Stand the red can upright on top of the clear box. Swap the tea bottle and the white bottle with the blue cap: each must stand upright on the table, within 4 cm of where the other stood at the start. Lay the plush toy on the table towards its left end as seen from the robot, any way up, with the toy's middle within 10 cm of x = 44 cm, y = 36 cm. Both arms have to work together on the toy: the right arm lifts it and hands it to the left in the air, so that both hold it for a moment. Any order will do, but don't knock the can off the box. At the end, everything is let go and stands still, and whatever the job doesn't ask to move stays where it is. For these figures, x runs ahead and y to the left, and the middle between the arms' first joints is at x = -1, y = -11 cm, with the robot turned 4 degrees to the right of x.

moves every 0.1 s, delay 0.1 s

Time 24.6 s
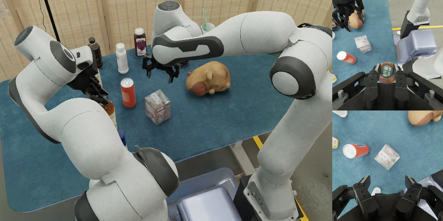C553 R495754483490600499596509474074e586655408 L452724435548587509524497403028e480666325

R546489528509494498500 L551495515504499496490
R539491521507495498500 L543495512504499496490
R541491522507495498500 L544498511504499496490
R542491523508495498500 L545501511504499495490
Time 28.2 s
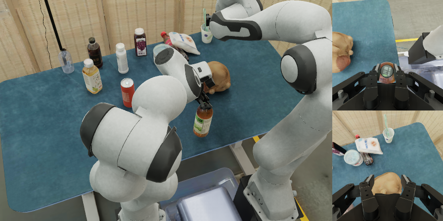C553 R555739540498591542600502501058e597655407 L541764460548587512523501403028e482656352

R508501501 L528508516500499496490
R508501501 L526506514500499496490
R508501501 L523505513500499496490
R508501501 L520503512500499496490
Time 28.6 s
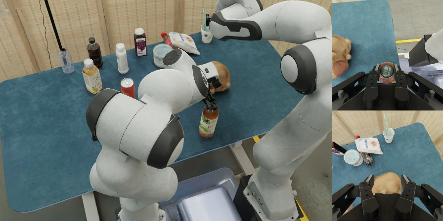C553 R555739540498591542600501501058e597655407 L547767462549586512523501403028e483655359

R506501500 L518503511500498496490
R504501499 L517502511500498496490
R501501498 L516502510500499496490
R500501498 L517502510500499497490
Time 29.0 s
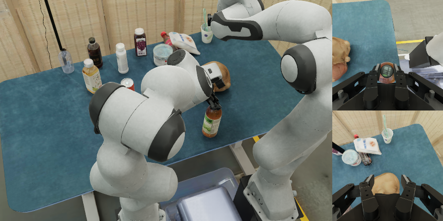C553 R557739540499591542600500502058e597655407 L550769463549586512524500403028e484655363

R500501498 L514501509500499497490
R500501498 L512500509500499497490
L509499508500498497490
L508498508500498497490
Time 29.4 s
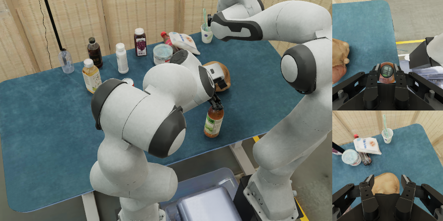C553 R557739540499591542600500502058e597655407 L551770463549586512523500403028e484655365

L508497507500498497490
L508497507500498497490
L508497507500498497490
L508497507500498497490
L508497507500498497490
L508497507500498497490
L507498506500499497490
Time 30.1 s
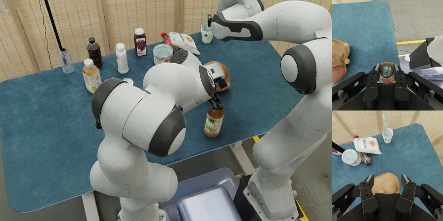C553 R557739540499591542600500502058e597655407 L552769464550586513524500403028e484655365

L505499504
L502500502
hold
L498500501
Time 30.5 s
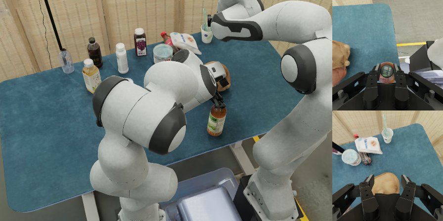C553 R557739540499591542600500502058e597655407 L554769465551585512525499403028e485655367

L498499501
L498499501
L498499501
L498499501
L498499501
L498499501
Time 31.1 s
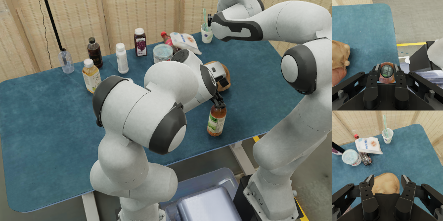C553 R557739540499591542600500502058e597655407 L553769465551585513525499403028e485655367

hold
L499503500
L500507500
L500511500501501499490
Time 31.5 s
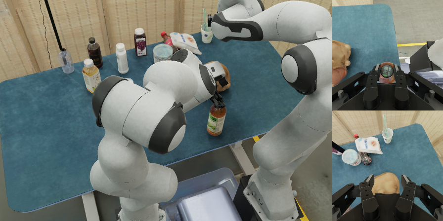C553 R557739540499591542600500502058e597655407 L553769465552585513525499403028e485655367

L499514500
L498515499
L498514499501501500490
L498511499
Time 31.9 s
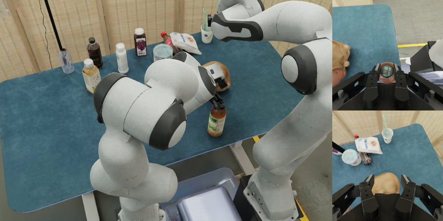C553 R557739540499591542600500502058e597655407 L553772466553584513525500403028e485655370

L498509499
L498506498501501501535
L498505498500501501535
L498505498500501501535
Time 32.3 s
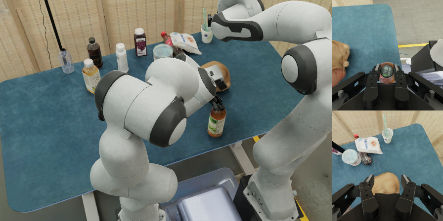C553 R557739540499591542600500502058e597655407 L554773466553584514525500403036e485655371

L497506497500501501527
L497507496500501501514
L496508495
L496508495
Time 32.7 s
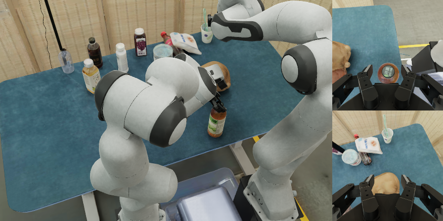C553 R557739540499591542600500502058e597655407 L554773467554583515525501403063e485655371

L496509495
L496509494
L496509494
L496509494
L496509494
L496509495
L492502493
L488495493
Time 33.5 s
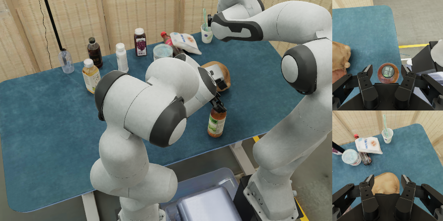C553 R557739540499591542600500502058e597655407 L554773466554583514524501403063e485655371

L480482492
L473469489
L474470487
L465468486499498502500
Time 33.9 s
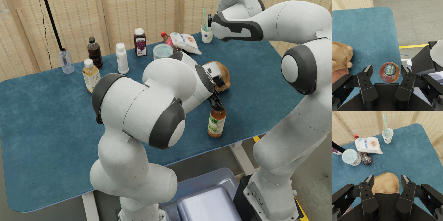C553 R557739540499591542600500502058e597655407 L551767467555582515523502403063e483655367

L459470484499496502500
L455471484498494502500
R499504497 L449473485499492501500
R498509493 L446476486499490500500
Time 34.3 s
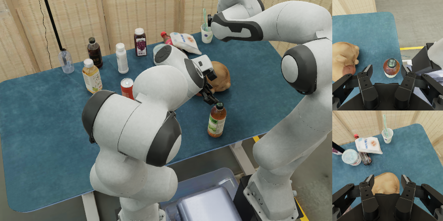C553 R557739540499591542600500502058e597655406 L542758467557580518527502404063e481655355

R497514490 L445479487499489499500
R495521484 L445481487499489499495
R493527480 L445482487499489499495
R492530477 L446482487499489498495
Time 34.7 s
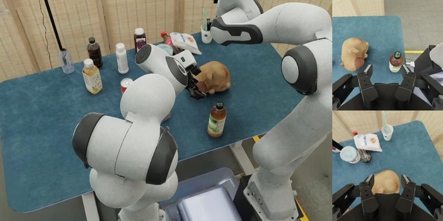C553 R556744536500591541600499502058e597654406 L528751468559577526537503407059e478658345

R491534474 L448483487498490498500
R491536473501501501500 L450484487498490498500
R492537472 L452485487498490498500
R494528478 L462490486497492499500
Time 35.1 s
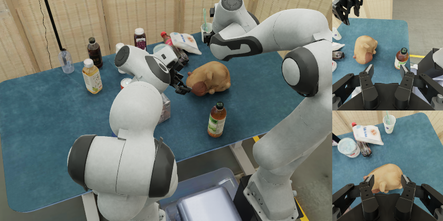C553 R552755528501591541600499502058e597654405 L514744469560572534546503411058e477660337

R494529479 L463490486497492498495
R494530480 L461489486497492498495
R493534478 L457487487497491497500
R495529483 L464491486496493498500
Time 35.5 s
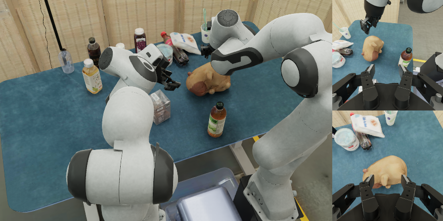C553 R550765521501591542600498501058e596654405 L504739470561569539553502415053e478662332

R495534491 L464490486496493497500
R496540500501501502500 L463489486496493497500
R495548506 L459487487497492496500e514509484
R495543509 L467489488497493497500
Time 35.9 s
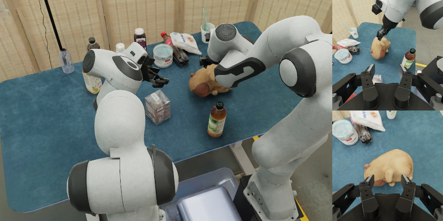C553 R550773516501590543600498501058e595655407 L493735470562564544559499419053e478663330

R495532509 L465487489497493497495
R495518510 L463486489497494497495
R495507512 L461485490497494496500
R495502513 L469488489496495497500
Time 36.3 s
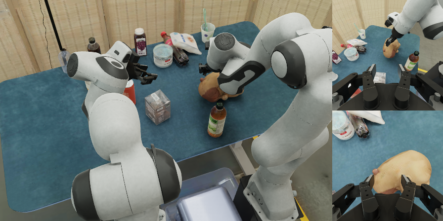C553 R550781515501591542600499501058e592655413 L483730470562560550565496424049e480664329

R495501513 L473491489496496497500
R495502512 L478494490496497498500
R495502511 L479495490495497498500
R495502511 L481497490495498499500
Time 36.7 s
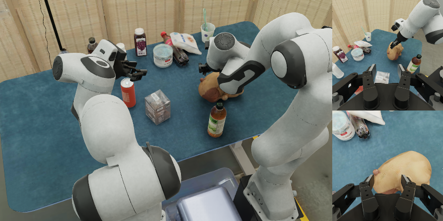C553 R550781516500591542600499501058e592655413 L475726471563556554568494427049e480664328

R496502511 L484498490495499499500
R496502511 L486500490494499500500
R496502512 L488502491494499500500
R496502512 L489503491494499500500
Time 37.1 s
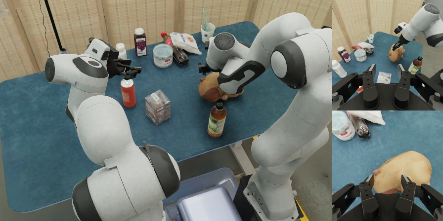C553 R550781516500591542600499501058e592655413 L471723470563554556570493429049e480664328

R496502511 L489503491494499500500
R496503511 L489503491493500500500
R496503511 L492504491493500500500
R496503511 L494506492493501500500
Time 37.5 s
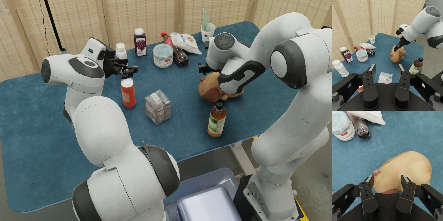C553 R550781516500591542600499501058e592655413 L469722470563552558571493430049e480664328

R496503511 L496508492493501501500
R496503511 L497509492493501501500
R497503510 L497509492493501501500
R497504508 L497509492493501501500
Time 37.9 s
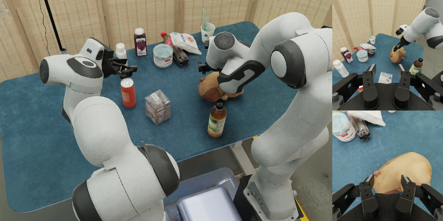C553 R549780517500590543600500501058e592656414 L469722470563552558571492430049e480664328

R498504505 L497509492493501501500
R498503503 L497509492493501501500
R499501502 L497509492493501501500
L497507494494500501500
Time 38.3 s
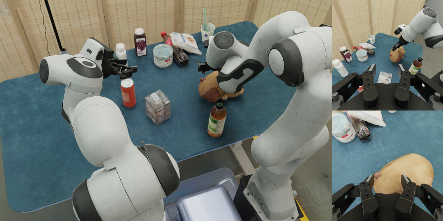C553 R549781518500591542600500500058e591656415 L468723469563553556570491429049e480664328

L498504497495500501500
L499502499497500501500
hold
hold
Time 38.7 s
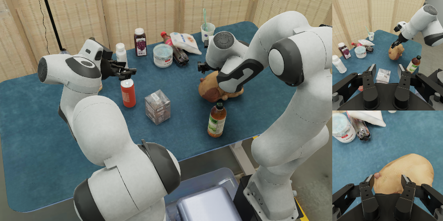C553 R549781518500591542600500500058e591656415 L468724468563555555570489430049e480664329

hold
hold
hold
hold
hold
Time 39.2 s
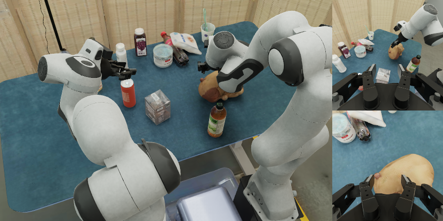C553 R549781519500591542600500500058e591656415 L468724468563556554570488430049e480664329

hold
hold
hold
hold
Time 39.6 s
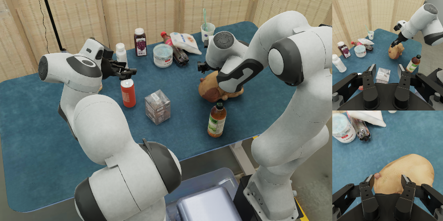C553 R549781519500591542600500500058e591656416 L468724468563556554570489430049e481664329

R504499497
R509498494
R518496488
R524495483
R523495481
R524494479
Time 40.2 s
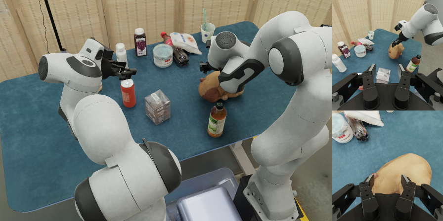C553 R553782518500591542600500499058e592656415 L468724468563556554570489430049e481664329

R522494479
R520494479
R519495480
R517495482
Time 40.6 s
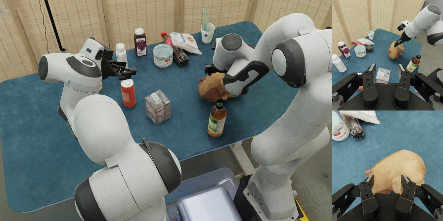C553 R557783515500591542600501499058e593655412 L468724468563556554570489430049e481664329

R516495483
R515495484
R515495484501497499500
R514495485501497499500
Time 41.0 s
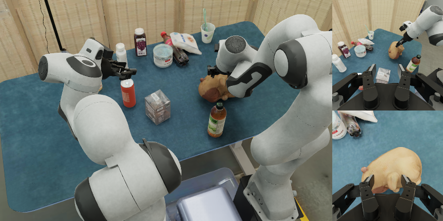C553 R559783513500591542600501499058e594655411 L468724468563556554570489430049e481664329

R511494486
R509494488
R507493489
R507493489
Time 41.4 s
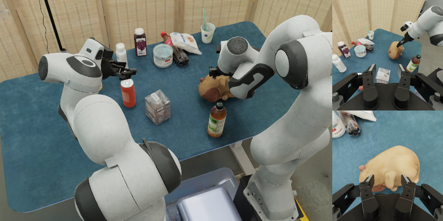C553 R561783513500591542600500500058e595655410 L468724468563556554570489430049e481664329

R507493489
R507494489
R507494489
R507494489
R507493490
R507493490
R506493491
R504494492
R503495493
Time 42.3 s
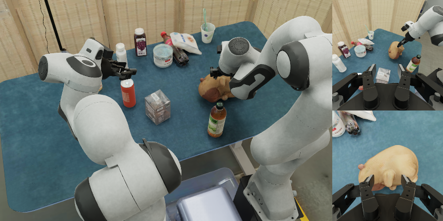C553 R562783512500591542600500500058e596655409 L468724468563556554570489430049e481664329

R503496494
R502497495
R502498496
R502498496
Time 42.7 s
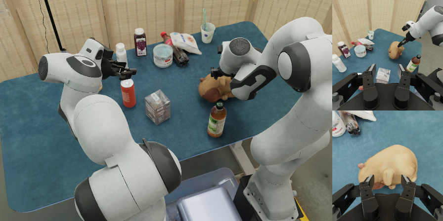C553 R562782511500591542600500501058e596655407 L468724468563556554570489430049e481664329

R502498496
R502498497
R502498497
R501497497
R501497497
R501497497
R501497497
R501497497
R501498497
R501501498
R500505499
R499507500
